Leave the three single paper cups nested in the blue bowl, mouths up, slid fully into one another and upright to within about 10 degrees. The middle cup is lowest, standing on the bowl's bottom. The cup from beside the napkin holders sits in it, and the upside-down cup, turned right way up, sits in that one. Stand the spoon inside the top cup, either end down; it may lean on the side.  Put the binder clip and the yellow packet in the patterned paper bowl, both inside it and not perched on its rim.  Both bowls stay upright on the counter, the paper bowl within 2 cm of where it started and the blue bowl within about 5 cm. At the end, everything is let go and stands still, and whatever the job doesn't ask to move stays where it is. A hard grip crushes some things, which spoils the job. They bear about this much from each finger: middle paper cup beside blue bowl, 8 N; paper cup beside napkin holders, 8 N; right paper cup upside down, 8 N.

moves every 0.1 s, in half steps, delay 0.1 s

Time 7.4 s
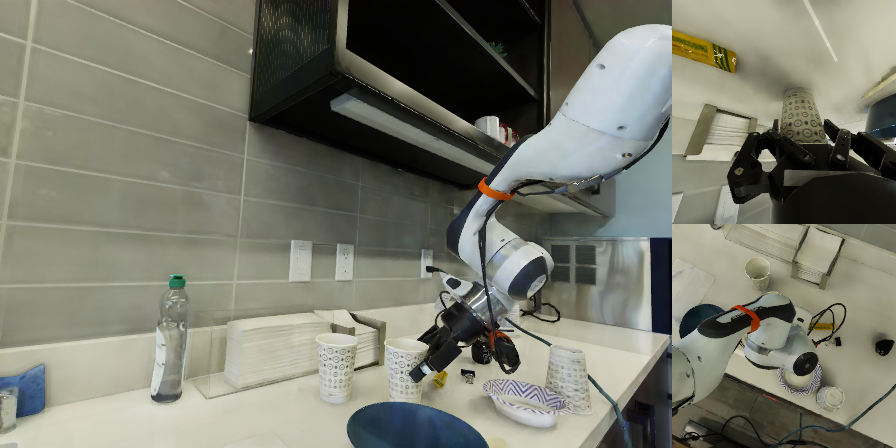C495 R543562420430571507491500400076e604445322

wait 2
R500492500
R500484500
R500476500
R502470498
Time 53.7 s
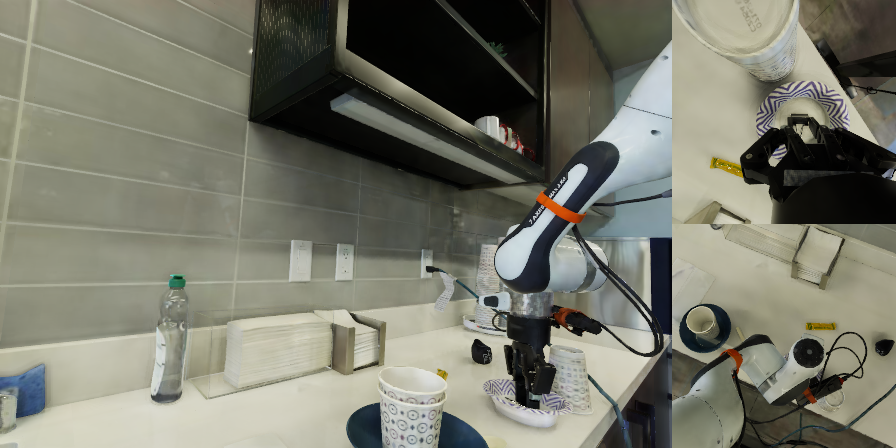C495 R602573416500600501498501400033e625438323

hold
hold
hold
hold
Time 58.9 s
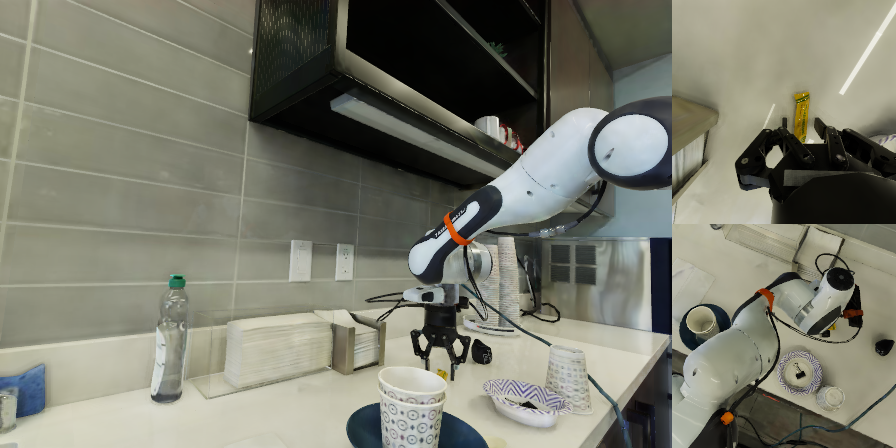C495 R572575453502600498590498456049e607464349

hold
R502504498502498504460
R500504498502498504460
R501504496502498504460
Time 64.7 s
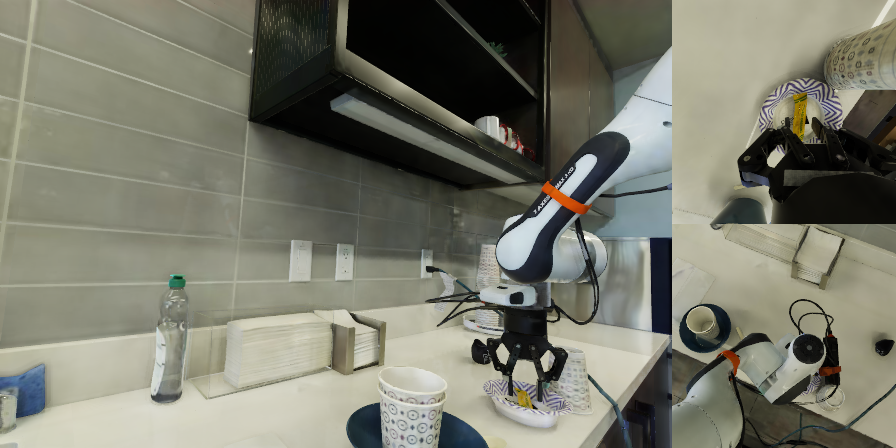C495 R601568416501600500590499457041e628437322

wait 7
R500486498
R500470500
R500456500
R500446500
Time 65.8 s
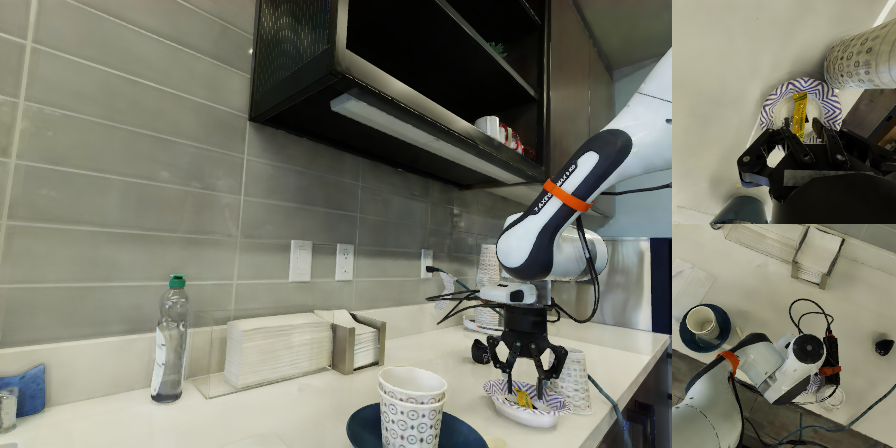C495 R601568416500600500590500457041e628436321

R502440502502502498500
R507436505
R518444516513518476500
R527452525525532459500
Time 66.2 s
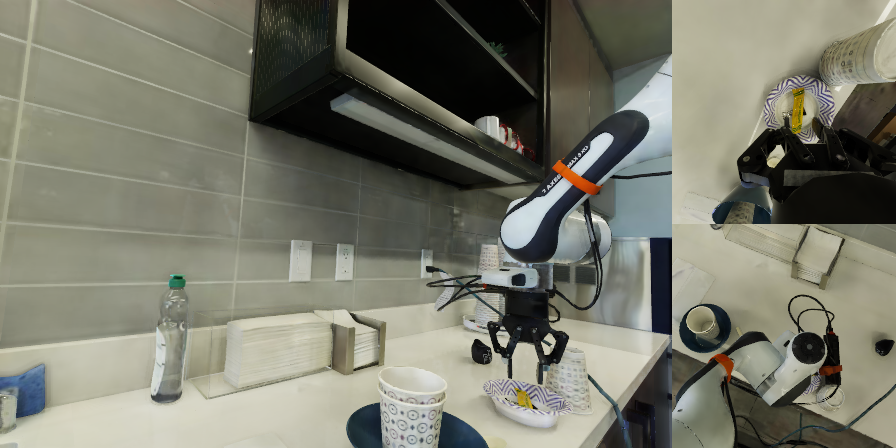C495 R601559415499600501590501456041e632434317

R532468530537546443500
R530480533543552436500
R530490535546556434500
R531492542550556431500
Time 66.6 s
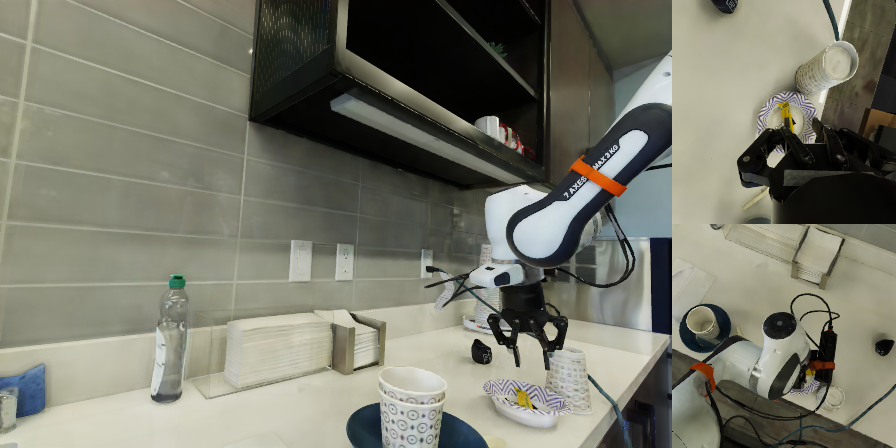C495 R606554417527595514577487438041e632434314

R533494552552556429500
R529498559551556427500
R528498561551556427500
R524500564553556425500
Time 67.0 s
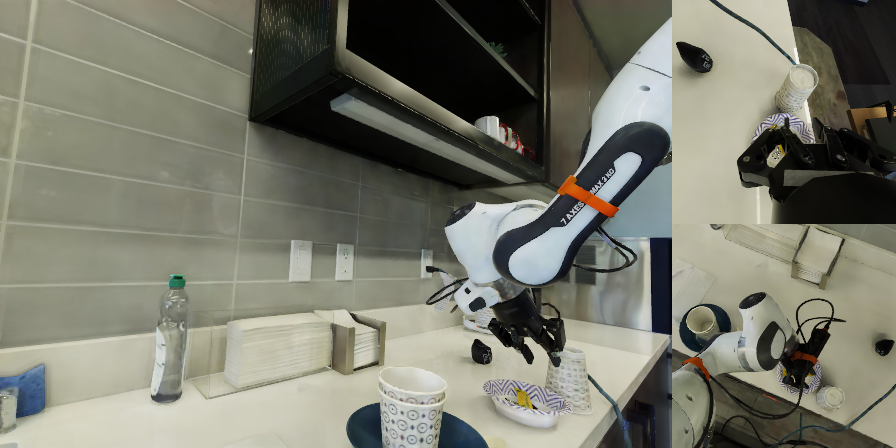C495 R612552418558579520554481418041e625436318

R522500566553554427540
R520500566551552427540
R514500563543540438539
R505500558536530449530
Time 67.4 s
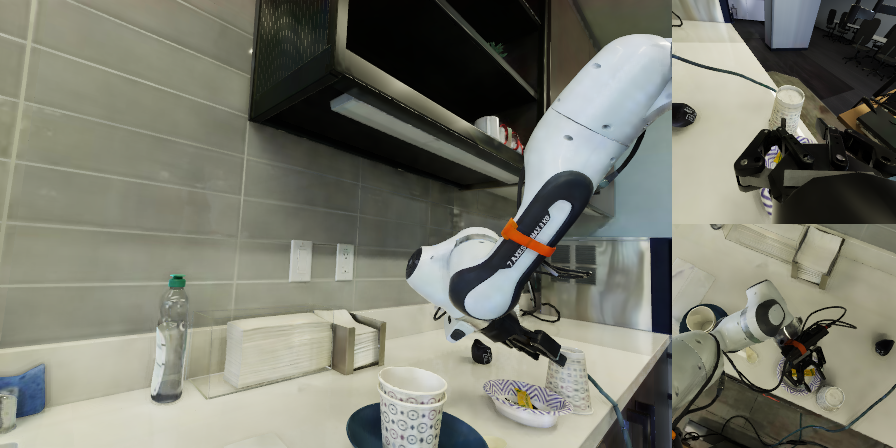C495 R618551421585551513522488403052e608446328

R496500547524516467521
R491498537518508480512
R487494528511504489500
R489492522509502493500
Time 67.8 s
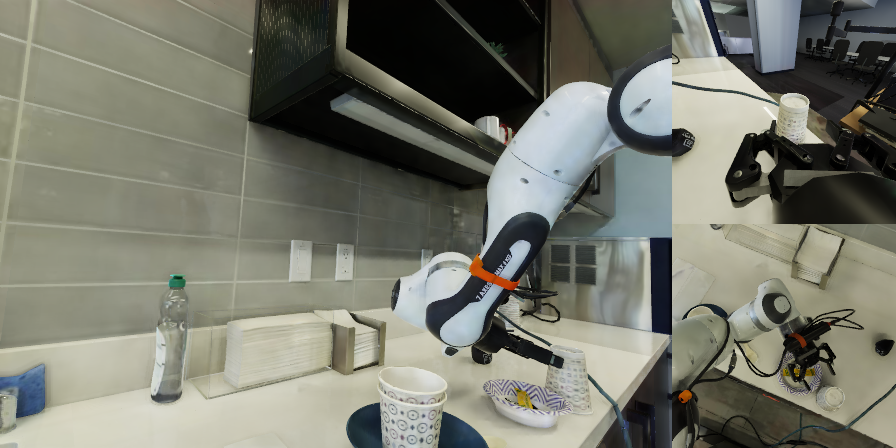C495 R620552426594533507508496400083e597458335

R490494517507500493500
R490498513507500495500
R491502511505500495500
R493504507
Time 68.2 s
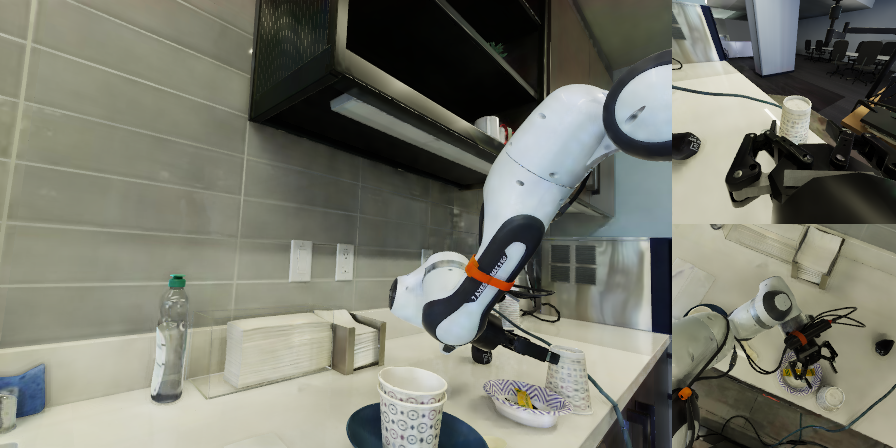C495 R619551428595532507508499400082e596459335

R497504504
hold
hold
hold
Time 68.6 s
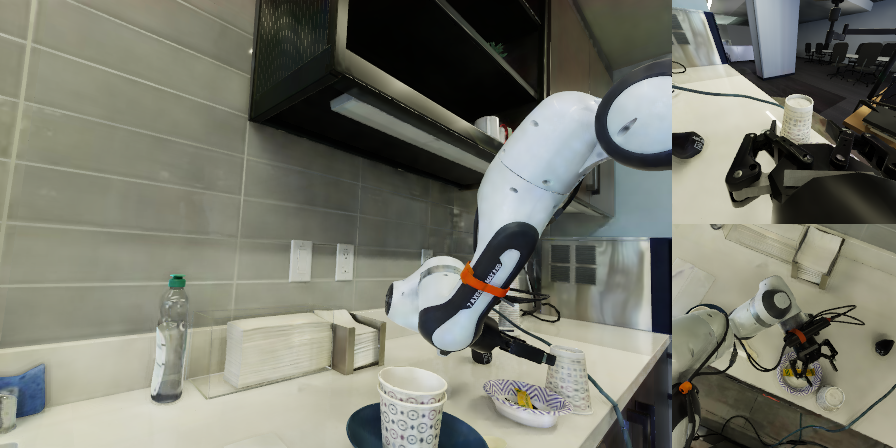C495 R618551429595529508508500400082e594461336

hold
hold
R501500496
R501500496
R501500496
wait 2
R510500497
R520502498
R542508497
R564512496
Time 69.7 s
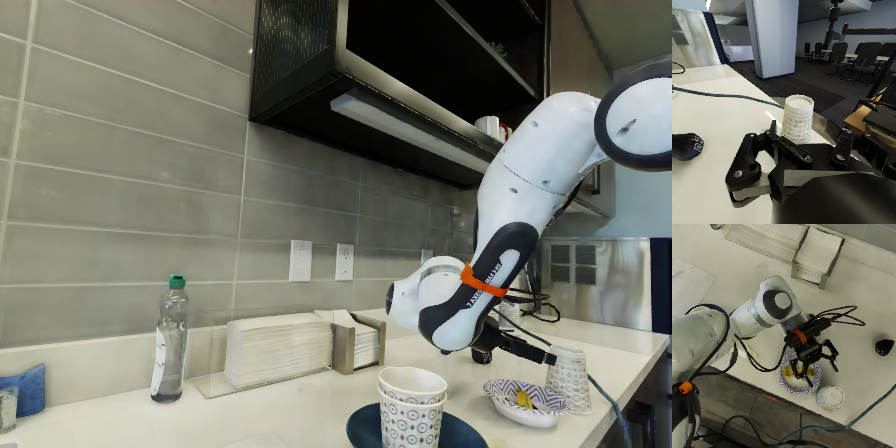C495 R619551429595529507507500400082e594461336

R579516500
R583518506
R571522507500494502500
R557526507502492502500
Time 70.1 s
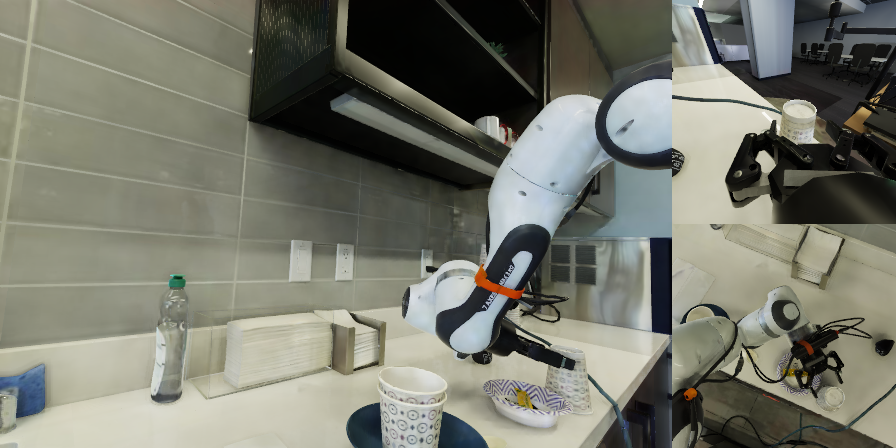C495 R628553428596529504504499400082e596460337

R535526506502490502500
R519524506502490500500
R507514507502490500490
R503508510502492500490
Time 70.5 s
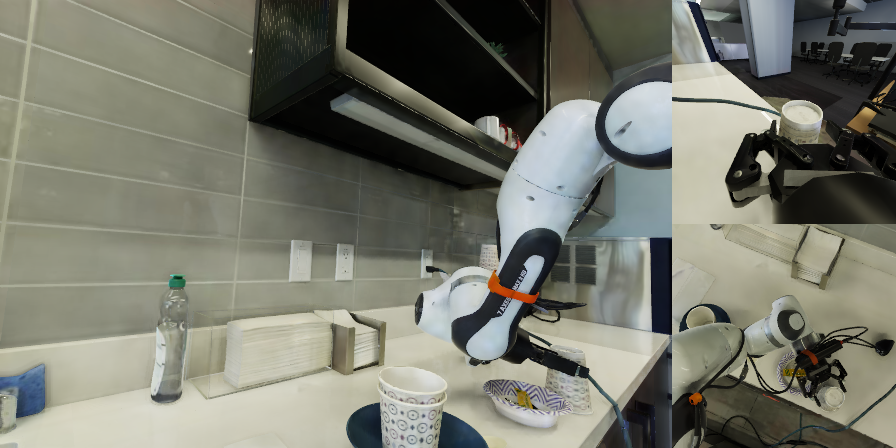C495 R635556428595530504504499400082e598460338

R503506512504492500492
R503506512504492500500
R503506512502492500500
R503506512502492500500
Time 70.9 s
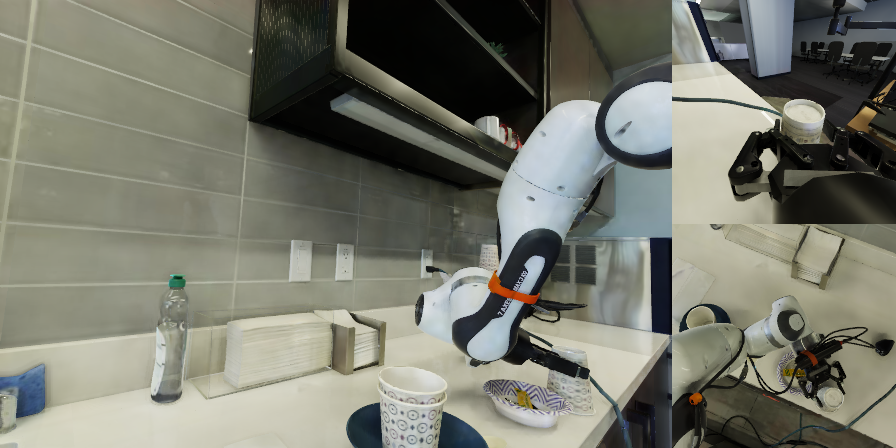C495 R635557428595530504504499400072e598460338

R503504508502492500500
R502502504
hold
hold
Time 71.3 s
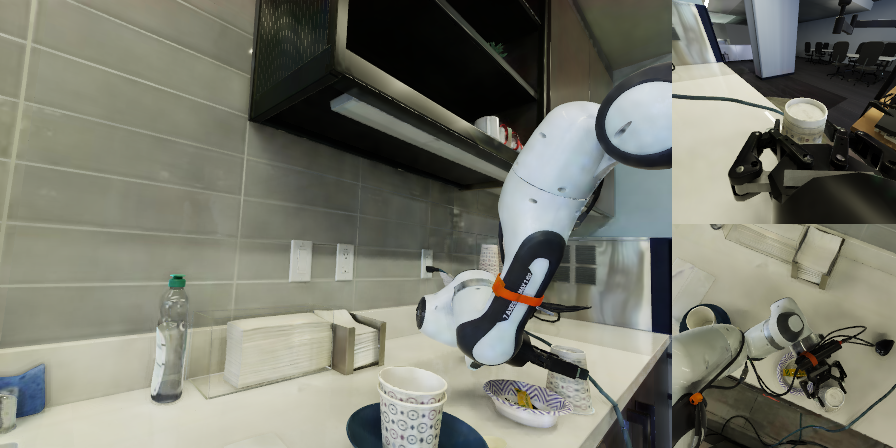C495 R635558429595529507508500400072e598460338

R498500498
R498502498
R498510498
R498518498
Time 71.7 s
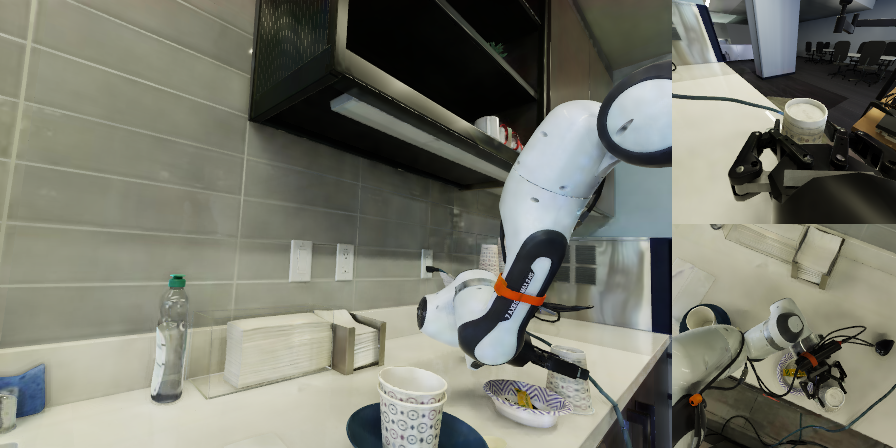C495 R635558429595530508508500400072e598459338

R500524498
R500528500
R500530502
R500532504
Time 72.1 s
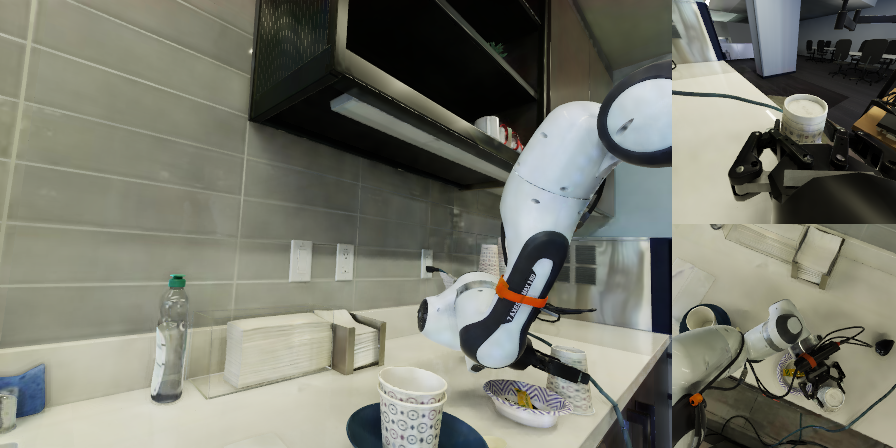C495 R635559429595531509509500400072e598459338

R500530504
R500528504
R499526504
R499524504
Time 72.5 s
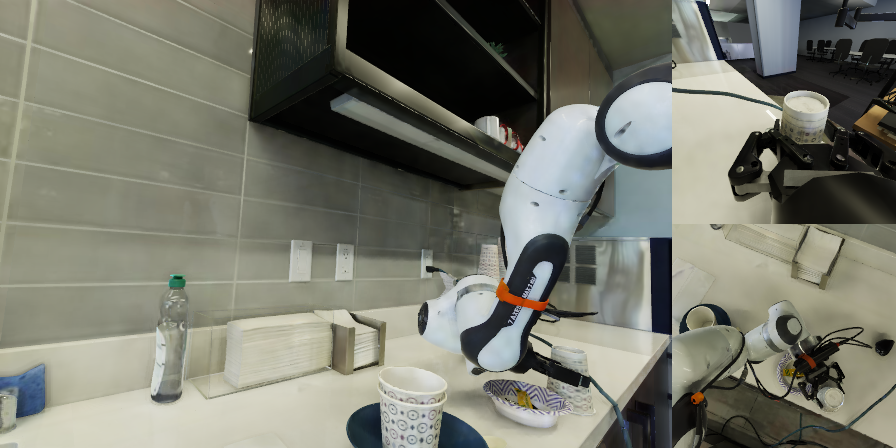C495 R635561429595531509509500400072e598460338

R499524506
R499524506
R499524504
R499524504
R499522504
R499522504
R499520504
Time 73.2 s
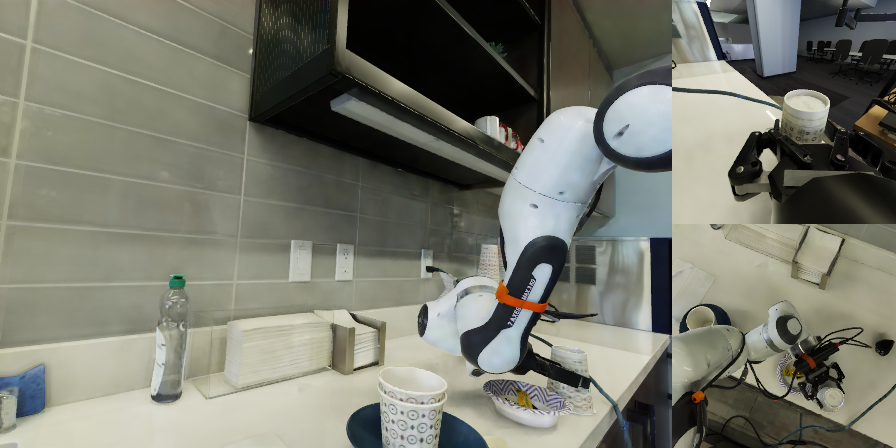C495 R635562429595530509509500400073e597460338

R499520504
R499520504
R499520504
R499520504
R499520504
R499518504
R499518504
R499518504
R499518504
R499506504
R499492504
R499480504
R499466504
R499456504
R499446504
R496418499496502502500
R493392495494502503500
R460384471483498522500
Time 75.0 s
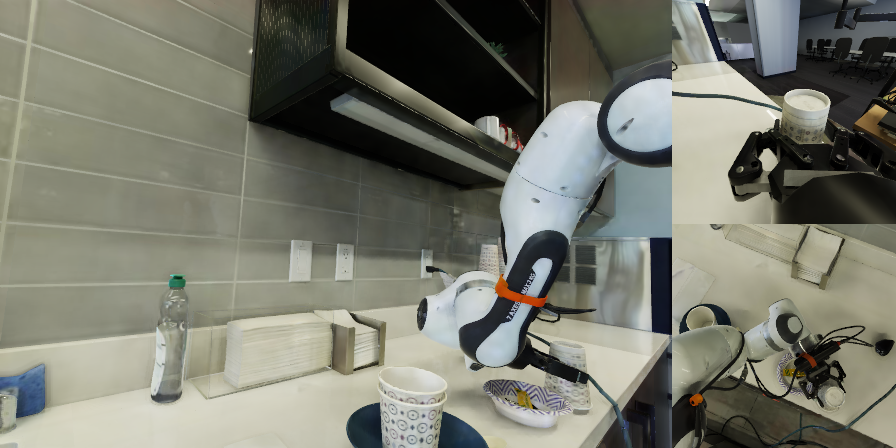C495 R635558429595531509509501400073e599458337

R431386448473496542500
R401402419463494559500
R389418397456492572500
R385430387455490576500
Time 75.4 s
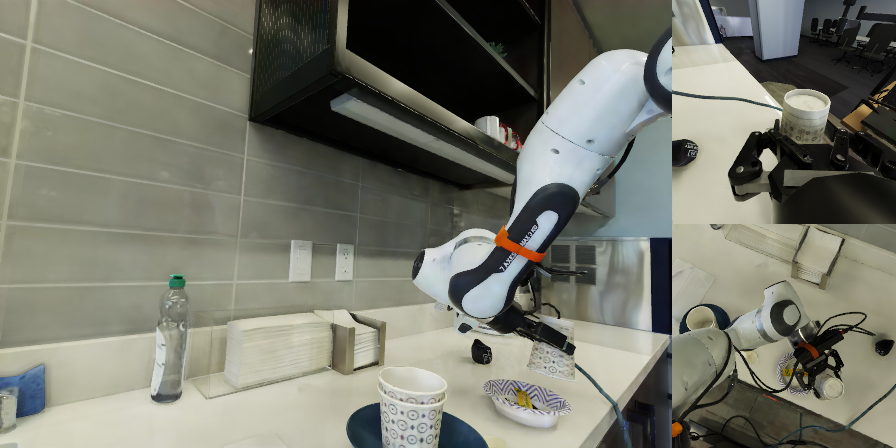C495 R624545426587549507511494401073e607448330

R387438385453488578500
R388446389453488578500
R386450393453486578500
R387454397455486578500
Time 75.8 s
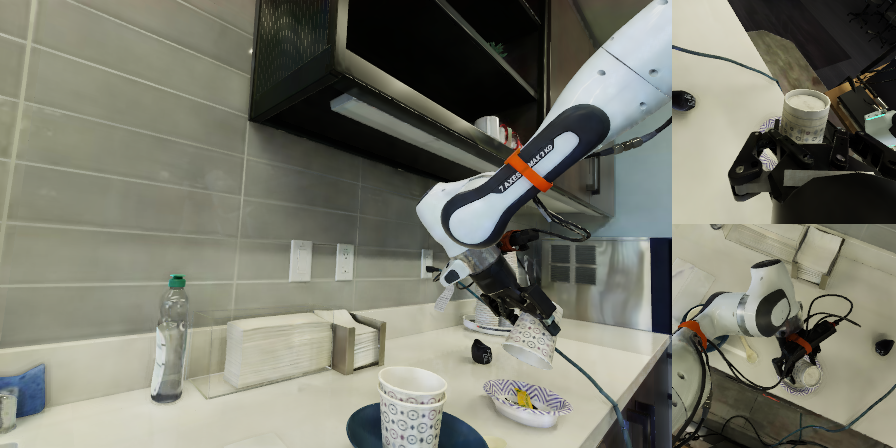C495 R606537413562578497520480404073e619438320

R387454401455484580500
R390458407455484580500
R390460411455484580500
R393462416457484580500
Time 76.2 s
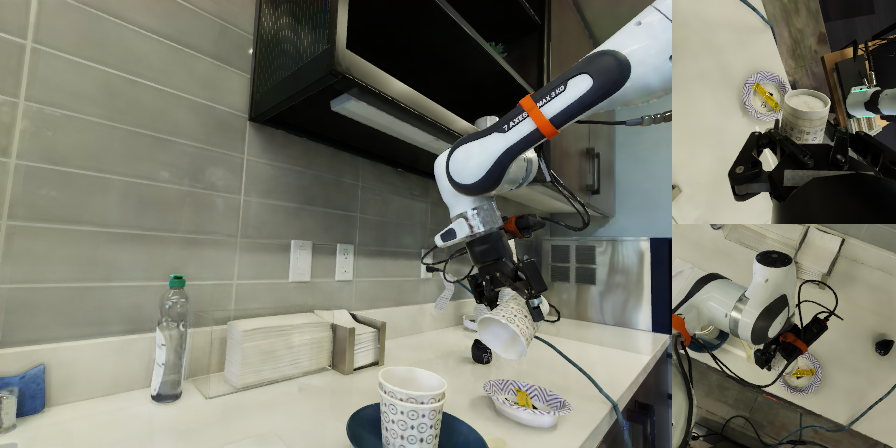C495 R589531400529594481534472410073e627434314

R395464418457484580500
R397466420458484582500
R400466424458484582500
R402466427458484582500
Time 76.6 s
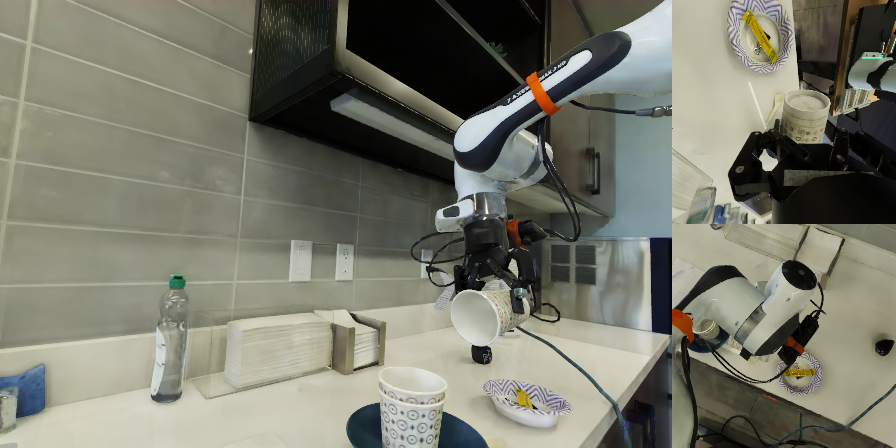C495 R572528390494593463549471418073e630433313

R405466431460484584500
R404468437460484584500
R402472442460484584500
R403474445462484583500
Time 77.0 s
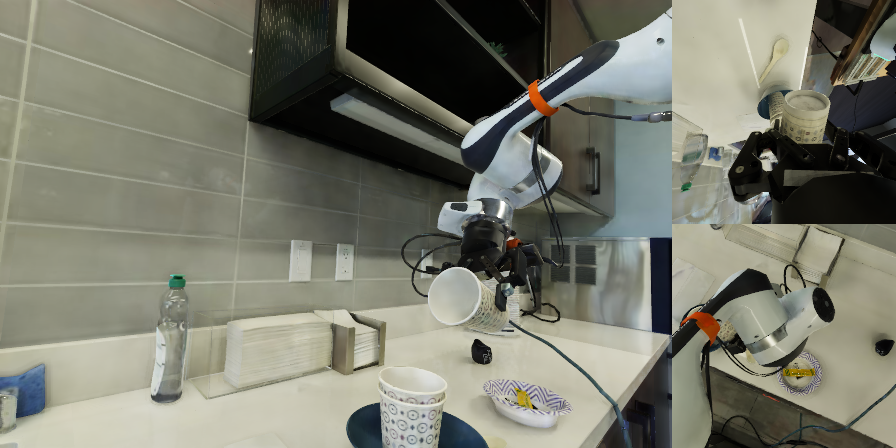C495 R558524380463575445563476426073e630434315

R401474450462484585500
R403474447462486583500
R403476445460490584500
R408482439457492578500
